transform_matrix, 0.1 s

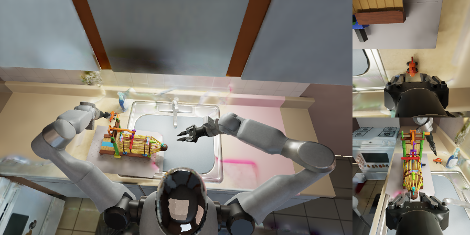R 386 22 237, 3 77 -63, 100 -3 1, 24. L 585 494 90, 49 -4 -87, 7 100 -1, 40. Camera -95 11 1228, 52 3 -85, 6 -100 1
right matrix: 0.008 1.000 0.026 0.386 0.632 -0.025 0.774 0.022 0.775 0.010 -0.632 0.237; gripper: 0.024
left matrix: -0.868 0.071 0.492 0.585 0.059 0.997 -0.040 0.494 -0.494 -0.006 -0.870 0.090; gripper: 0.040

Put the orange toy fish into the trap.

right matrix: 0.008 1.000 0.026 0.386 0.633 -0.025 0.774 0.022 0.774 0.010 -0.633 0.237
left matrix: -0.870 0.046 0.491 0.590 0.029 0.999 -0.042 0.494 -0.493 -0.023 -0.870 0.086; gripper: 0.039
